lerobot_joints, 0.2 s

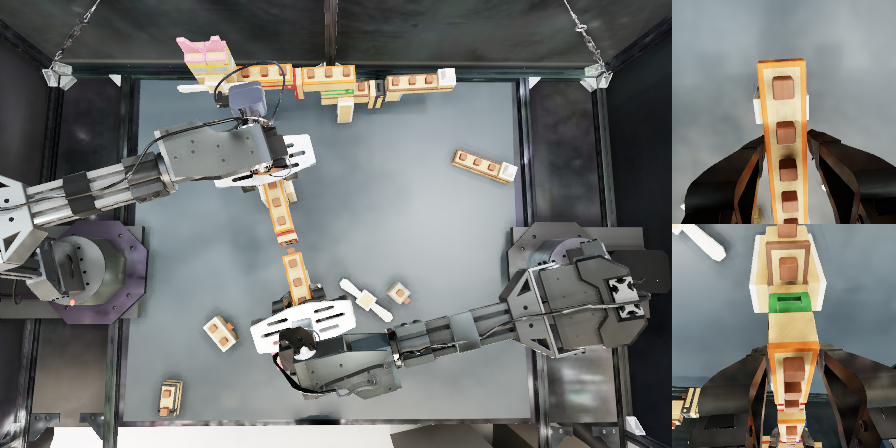R joints 14 31 -26 -23 86 -88, -38 46 157, 34 10 -94, -26 97 1, 31. L joints 19 10 -1 11 84 -86, 157 99 173, 12 6 -99, 26 -96 -3, 31. Camera 0 0 850, 11 -2 -99, 0 -100 2
{"right_j1.pos": 14.0, "right_j2.pos": 31.1, "right_j3.pos": -26.1, "right_j4.pos": -22.5, "right_j5.pos": 85.7, "right_j6.pos": -88.4, "right_grip.pos": 57, "left_j1.pos": 18.6, "left_j2.pos": 9.5, "left_j3.pos": -1.3, "left_j4.pos": 10.5, "left_j5.pos": 84.1, "left_j6.pos": -86.4, "left_grip.pos": 58}

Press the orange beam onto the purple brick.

{"right_j1.pos": 14.0, "right_j2.pos": 31.1, "right_j3.pos": -26.1, "right_j4.pos": -22.5, "right_j5.pos": 85.7, "right_j6.pos": -88.4, "right_grip.pos": 0, "left_j1.pos": 18.4, "left_j2.pos": 8.2, "left_j3.pos": -1.3, "left_j4.pos": 11.1, "left_j5.pos": 84.4, "left_j6.pos": -86.6, "left_grip.pos": 0}
